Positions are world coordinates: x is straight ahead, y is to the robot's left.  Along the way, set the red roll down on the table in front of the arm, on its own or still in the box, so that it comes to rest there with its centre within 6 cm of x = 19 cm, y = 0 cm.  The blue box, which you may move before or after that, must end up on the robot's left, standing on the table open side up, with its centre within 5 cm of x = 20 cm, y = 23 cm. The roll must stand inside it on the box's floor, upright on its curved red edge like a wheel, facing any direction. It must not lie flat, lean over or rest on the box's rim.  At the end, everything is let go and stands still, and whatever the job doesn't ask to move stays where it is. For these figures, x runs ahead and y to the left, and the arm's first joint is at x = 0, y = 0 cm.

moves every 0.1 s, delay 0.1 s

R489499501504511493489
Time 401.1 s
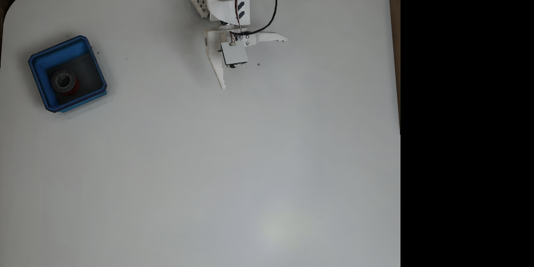C580 R513657299506553416402487485114

R476498501507523487489
R470496500507529484480
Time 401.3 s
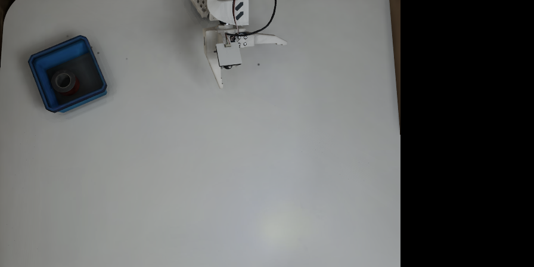C580 R511658300502557418400495494108

R470497501507531483486
R470497502506532483481
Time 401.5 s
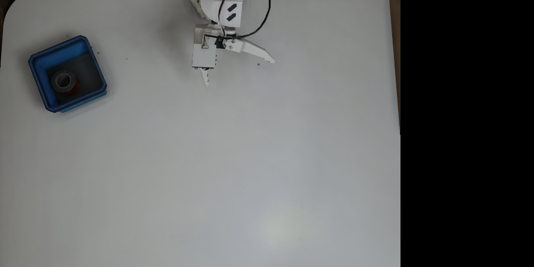C580 R505657300492562422402507516096

R470497503505532483487
R470498504504532484482
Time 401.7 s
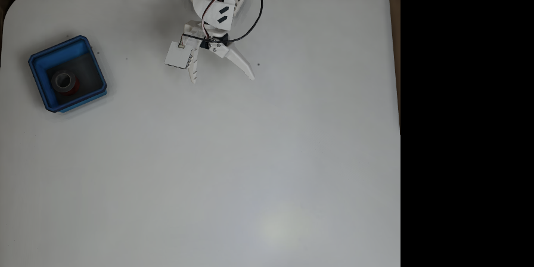C580 R499657300483568428410518539085

R470498504503532484488
R470498504502533484484
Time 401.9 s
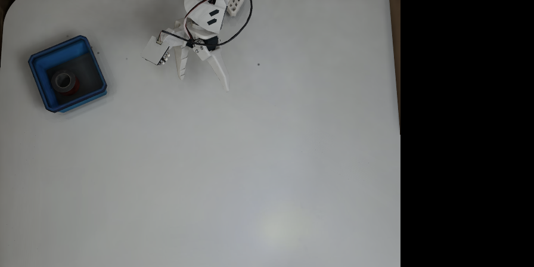C580 R493657301476573436424527559075

R470499505502533484489
R471500506501533484485
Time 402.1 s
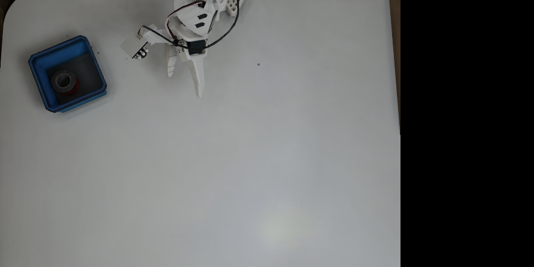C580 R487657302471577444445534576065

R471500507501533485490
R471500508500533485487
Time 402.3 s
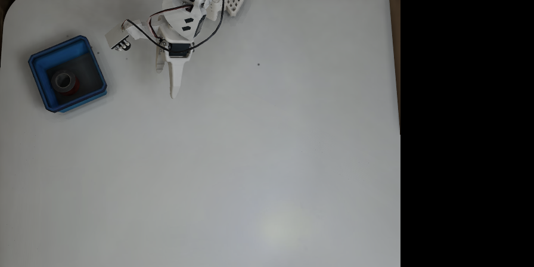C580 R481657303468582453470538587057

R471500508500534486491
R472501509499533486488
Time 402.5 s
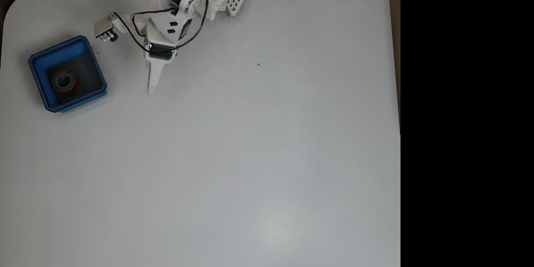C580 R475658305467586462497540592049

R472501509499533487492
R472502510499534487489
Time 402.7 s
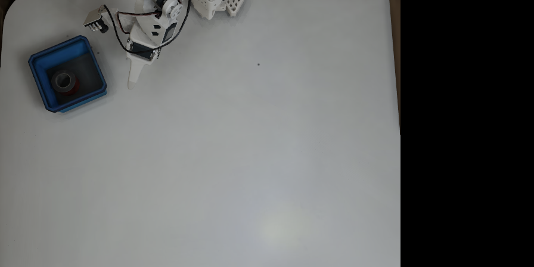C580 R470658307468590470524538589042

R471502511499534487493
R471502512500534488491
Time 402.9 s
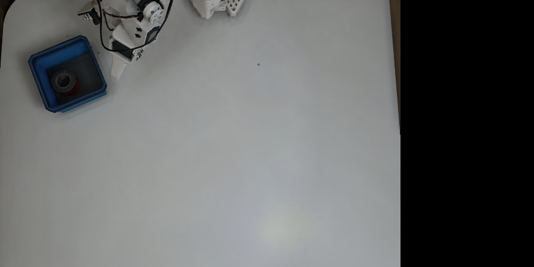C580 R464659309471593478549534580036

R472503512500534489494
R475503511500530491493
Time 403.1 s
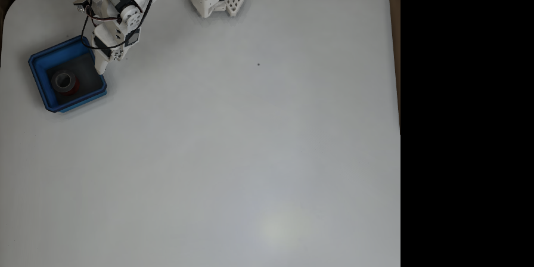C580 R459660311476596485571528565031

R477502510500527492495
R486500506500515496500
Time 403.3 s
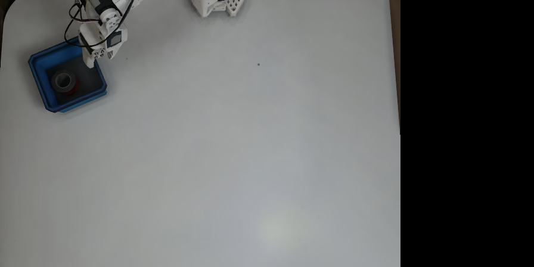C580 R454661313481598490585521548027

R494499503499504500500
R498499502
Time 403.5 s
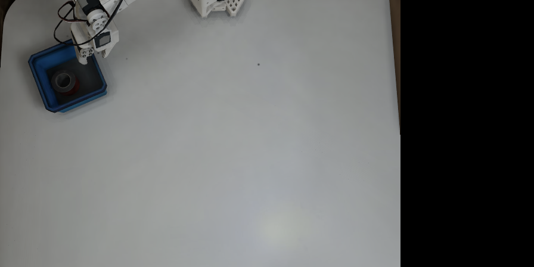C580 R452661314483598492589519541026

R498499502
R498498501
R498499502
R498499501
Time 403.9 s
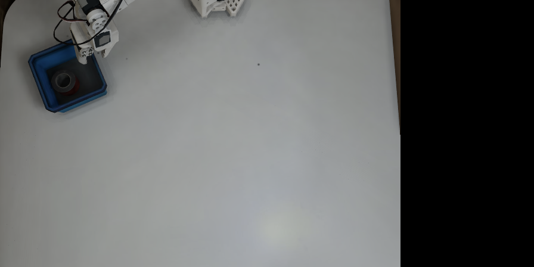C580 R452661314482598492589519541026

hold
hold
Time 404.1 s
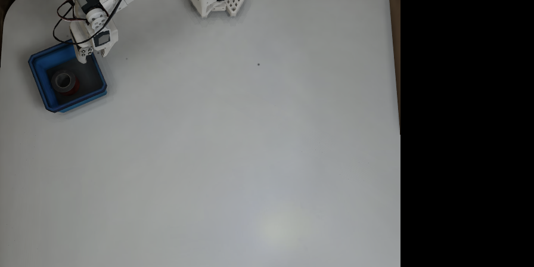C580 R452661314482598492589519540026

hold
R497507500
R494515500
R494519500501500500495
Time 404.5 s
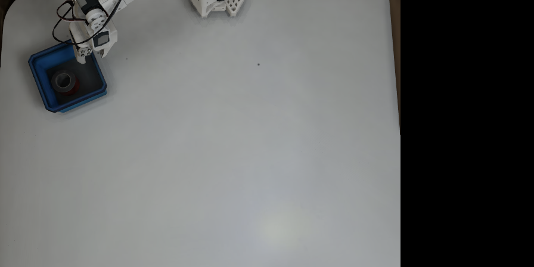C580 R451662314481598491589521540026

R495519501501500499495
R495517500501500499492
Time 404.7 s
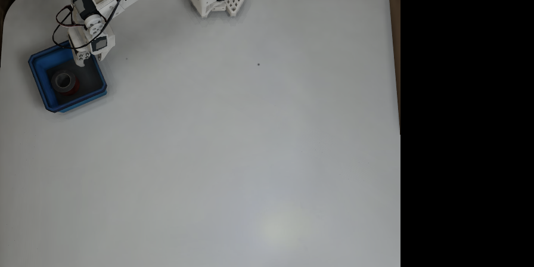C580 R449665314481598491590521539023

R495515499501500499494
R495513498500499500492
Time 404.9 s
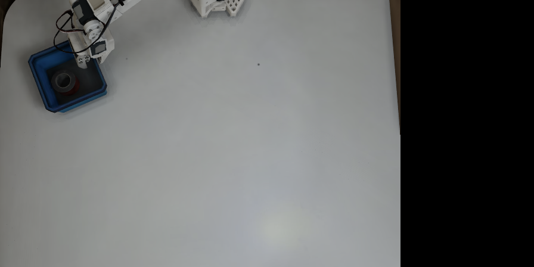C580 R449669314482598493590519539019

R495511498500499500495
R497506498500499500485
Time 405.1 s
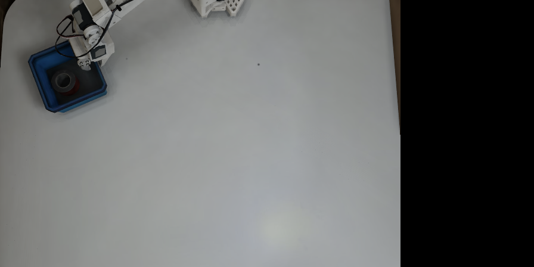C580 R448672314483598493590518539014

R498502499500499501487
R498500500500500501495
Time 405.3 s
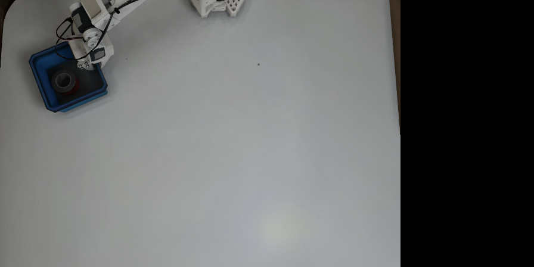C580 R447673313483598493590518539004

hold
hold
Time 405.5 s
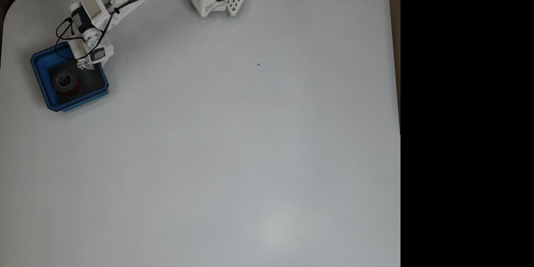C580 R447673313483598493590518539002

hold
R499490500
R500480500
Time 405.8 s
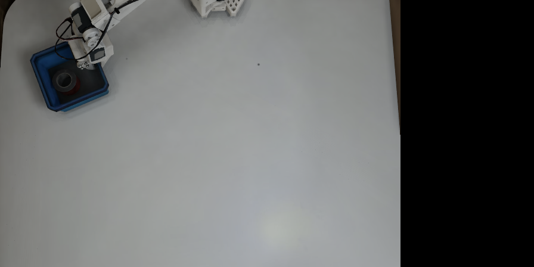C580 R447673313483598493590518539002

R499476499
R496474498498499504499
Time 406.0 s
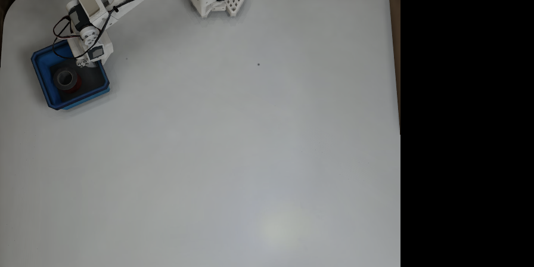C580 R448670314486599495591515539002

R497483498498499503499
R498491499
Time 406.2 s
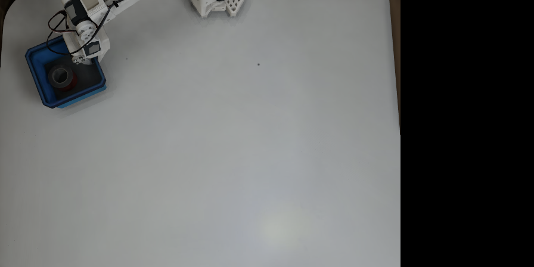C580 R447667314484599494590517540002

R499494499
R499495499
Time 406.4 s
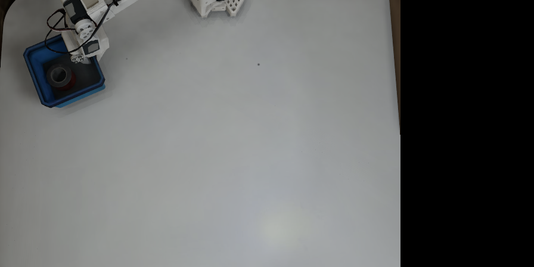C580 R447666314484599494590517540002

R498494498
R498494498
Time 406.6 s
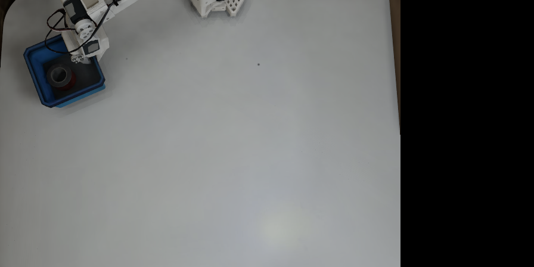C580 R447666314484599494590517540002

R499496499
R500498499
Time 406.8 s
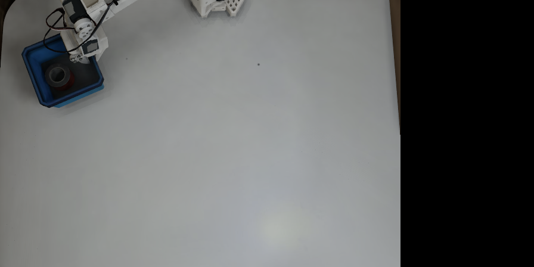C580 R447665313483598493590518539002

hold
hold
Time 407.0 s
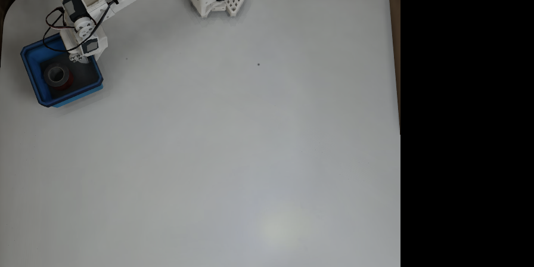C580 R447665313483598493590519539002

hold
R509500493500496500499
R518500486500491500499
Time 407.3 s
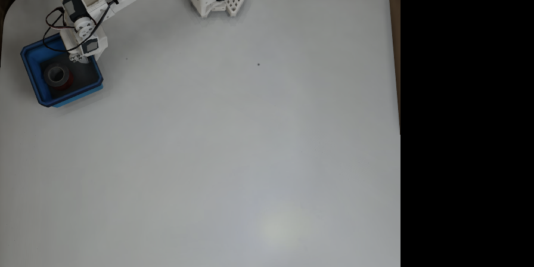C580 R447665313483598493590519540002

R530501478500484499499
R538501470500479500499
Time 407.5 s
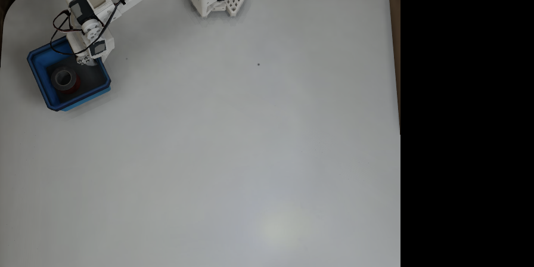C580 R452664311484598492587518546002

R543500470500477500499
R545501472500476500499
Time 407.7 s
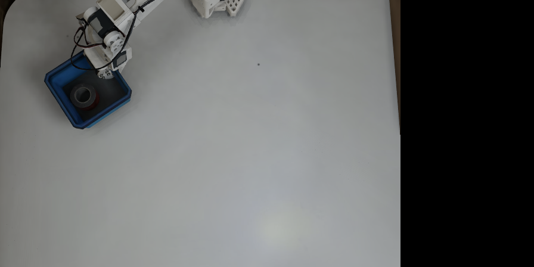C580 R460664304486598490579518559002

R547501476500475500499
R548501478500475500499
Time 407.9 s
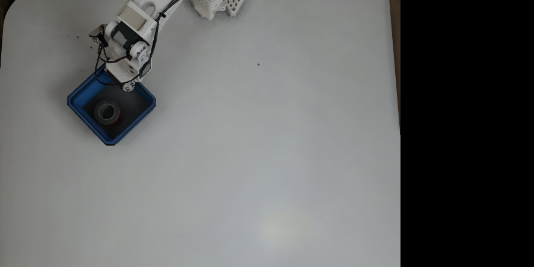C580 R469664299488598487567517572002

R549501483500475500499
R551501486500474500499
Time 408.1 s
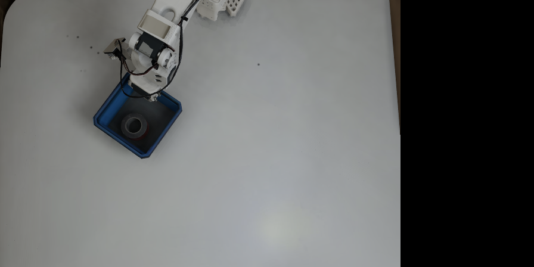C580 R479664294491598485553517583002

R552501489500473500499
R552501492500473500499
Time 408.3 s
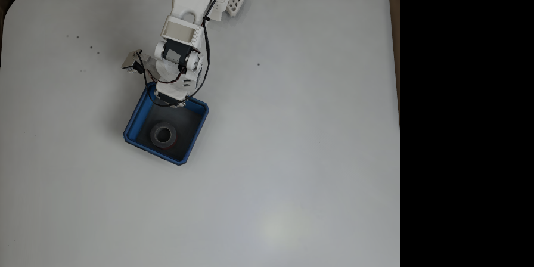C580 R490664292494598484536517592002

R552501496500473500499
R553501499500472500499
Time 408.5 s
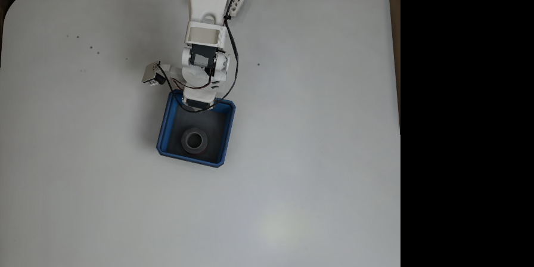C580 R501664290497598483517517597002

R553500502500473500499
R553500505500473500499
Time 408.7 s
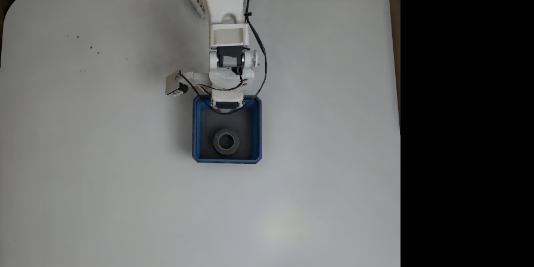C580 R512664290501599483497517598002

R552501509500473500499
R551501512500473500499
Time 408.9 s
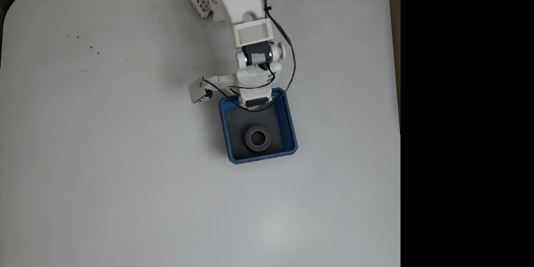C580 R522664291504598483478518596002

R550501516500474500499
R549501519500474500499
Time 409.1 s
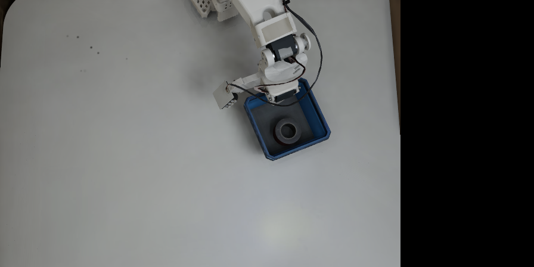C580 R533664294508598483460518590002

R548501523501475501499
R547501526501475501499
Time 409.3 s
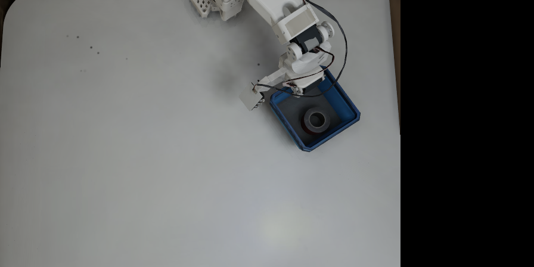C580 R543664298511598484444519581002

R536508521500480500499
R527515516500486500499
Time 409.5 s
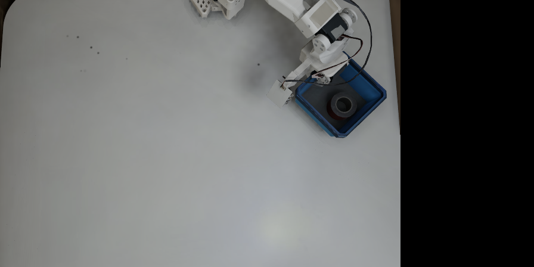C580 R552664303513598487431518570002

R514518508500493501499
R505517503
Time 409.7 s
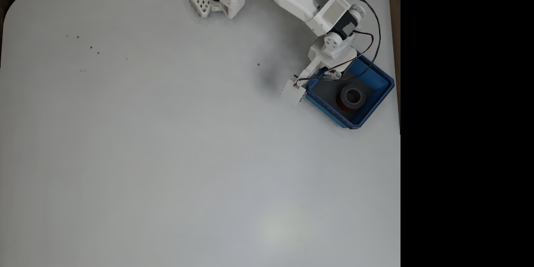C580 R556668305513598488426518564002

R500515501
R498515502
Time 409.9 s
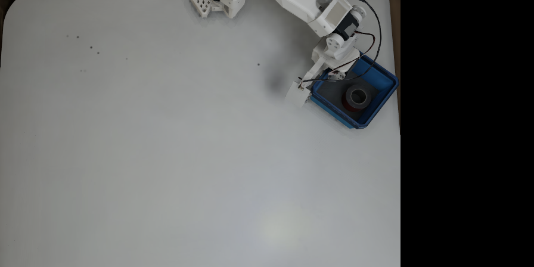C580 R558670305515598487425520563002

R499509501501500501514
R500504501501500501508
